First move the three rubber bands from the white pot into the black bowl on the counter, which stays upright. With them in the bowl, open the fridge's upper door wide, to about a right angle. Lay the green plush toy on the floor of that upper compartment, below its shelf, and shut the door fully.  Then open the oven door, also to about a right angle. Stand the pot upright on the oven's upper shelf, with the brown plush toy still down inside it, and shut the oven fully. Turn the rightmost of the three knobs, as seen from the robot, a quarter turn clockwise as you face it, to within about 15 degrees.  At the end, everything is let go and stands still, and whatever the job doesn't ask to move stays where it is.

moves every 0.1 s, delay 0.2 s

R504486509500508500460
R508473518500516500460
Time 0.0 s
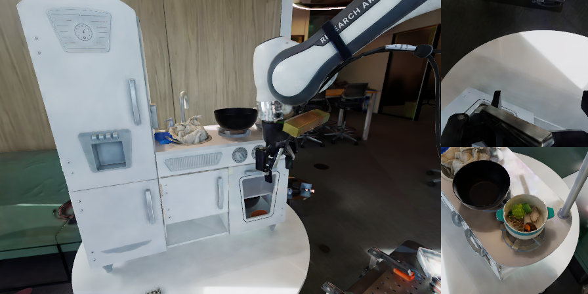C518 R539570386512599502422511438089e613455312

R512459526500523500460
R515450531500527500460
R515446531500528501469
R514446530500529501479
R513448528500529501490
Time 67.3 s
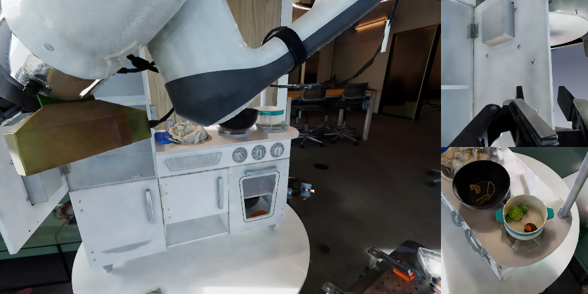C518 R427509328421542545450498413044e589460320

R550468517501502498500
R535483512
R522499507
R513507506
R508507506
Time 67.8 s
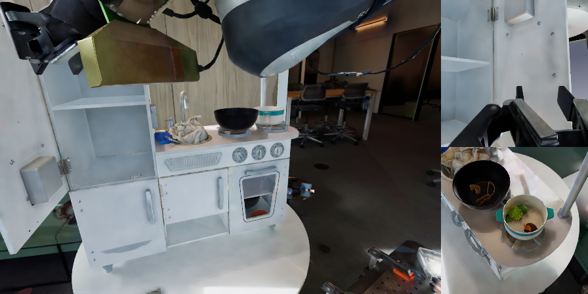C518 R441495332421541546449499414044e605456313

R506505506
R506502505
R505500503
R503499501
R502499499
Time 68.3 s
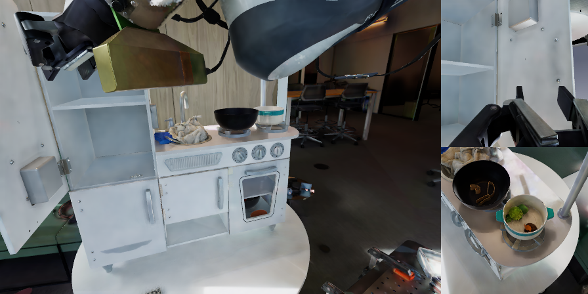C518 R443497334422543546449499414044e606455313

R500499499
hold
hold
hold
R499500504500501500500e498500501
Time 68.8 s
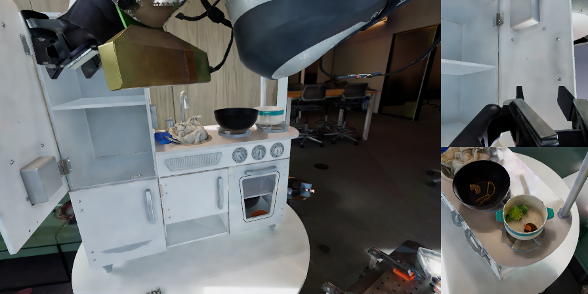C518 R444497334422542547449500414044e607455312

R498499517500503499500e496500503
R498497538500507497500e492501506
R500496563500512495500e488501511
R502494587500517493500e483502516
R505496606498520490500e477503522
R510500621496522488500e472505527
R519506632494523485500e468506532
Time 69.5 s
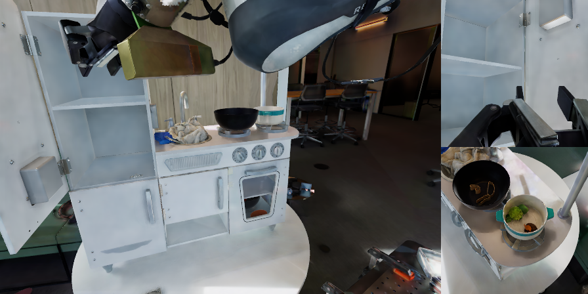C518 R447496353431546556438502421044e606455314

R531513639491523482500e467508537
R543520641488523480500e467510541
R529517597490516486500e472509532
R537521593488515485500e474511535
R551527593483515484500e476513539
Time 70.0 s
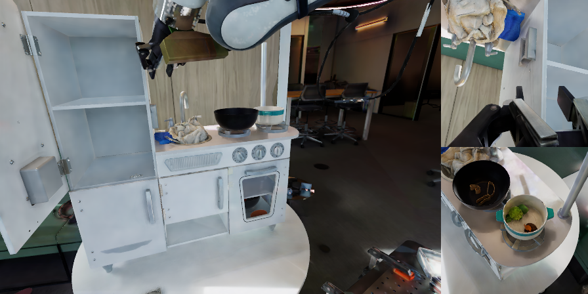C518 R463499408463565567418511444044e600457325

R570533603477515482500e478515546
R581536606473513484500e480518553
R585538597470509486500e483521557
R582539582468505490500e486524559
R578537566467501494500e490526558
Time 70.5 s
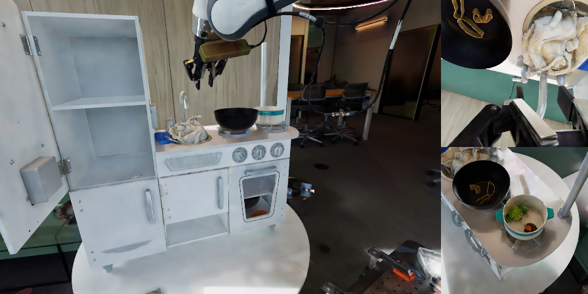C518 R489509441487584553412515456044e596460336

R572532554468497499500e494527557
R565526544470494503500e498528555
R559520536473492507500e502529553
R552515529476490510500e504529550
R546510524479489512500e506529546
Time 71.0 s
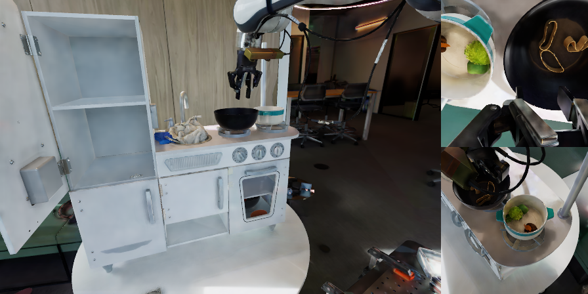C518 R526522465489599513413497451044e596467354

R539506519483488512500e507529543
R533503516486488512500e508528539
R527501513489489511500e507526535
R521501511491491510500e506524530
R515501508494493508500e504521525
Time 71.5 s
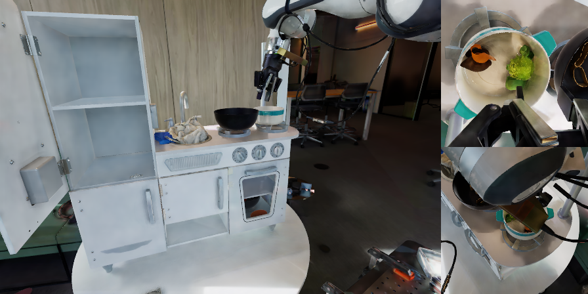C518 R544524472472595490423471443044e601473366

R508502506495495505500e501517519
R503502503496497501500e498514515
R499503501497498499500
R497503500498499498500
R498504500498499498500
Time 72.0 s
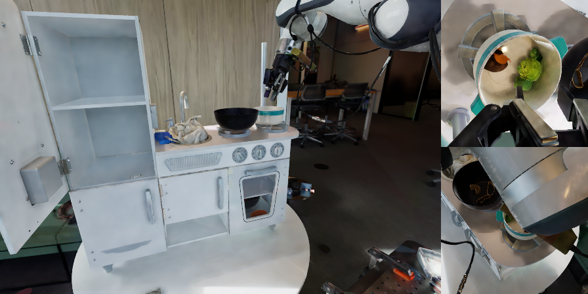C518 R548523474464592484430462440044e603477371

R498504499497500498500
R498504500
R498503502
R499501502
hold
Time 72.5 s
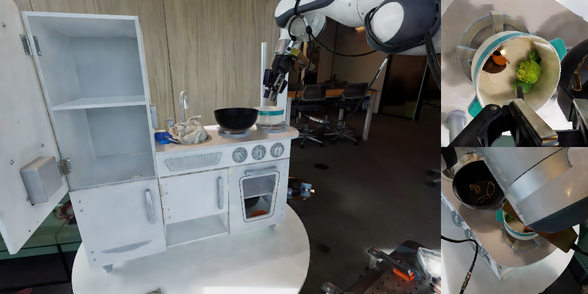C518 R547524474465592482431461439044e603478373

R502498500
R502499500
R502499499
R502500499
hold
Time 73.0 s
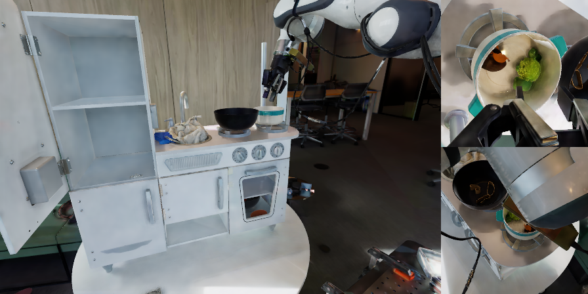C518 R547524474465592482430462440044e602480374

hold
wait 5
R495514495500497501492
R489528492500495503492
R485538491500493504494
R484541491500494504500
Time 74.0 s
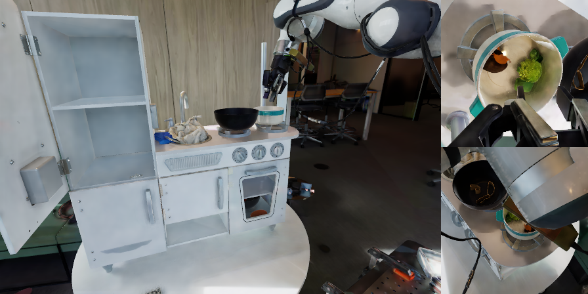C518 R547526474466592481430462440036e602479374

R485537491501496504500
R487531492501497504500
R488524492502498504500
R490518492502499504500
R492512493502499504500
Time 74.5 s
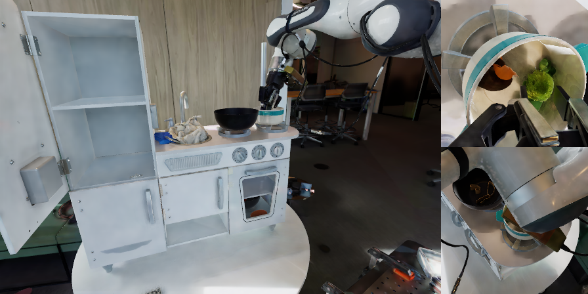C518 R543541472467592478433461437036e601479372

R496507497507499498500
R499504501512500492500
R503503503514500489500
R504502502514500489500
R507502503512501490500
